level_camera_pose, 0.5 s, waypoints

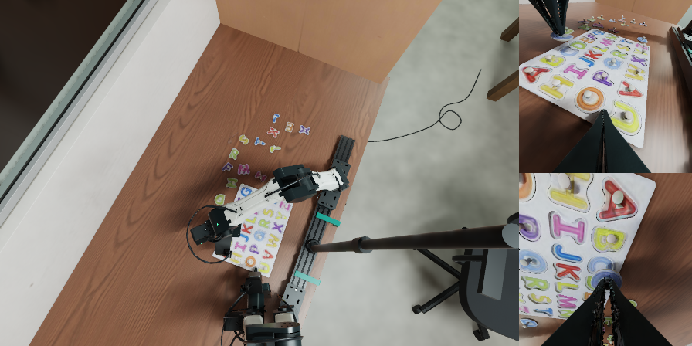R -112 1064 105, -3 100 0, -100 -3 7, 8. L -8 1097 -47, 1 47 88, 99 -13 6, 0. Camera 1115, 0 96 29, 100 0 0
R472766276497600500400497507008 L498774238501547588599487506000

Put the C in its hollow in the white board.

R474770275502600500400502500000 L499779236502558582599486507000
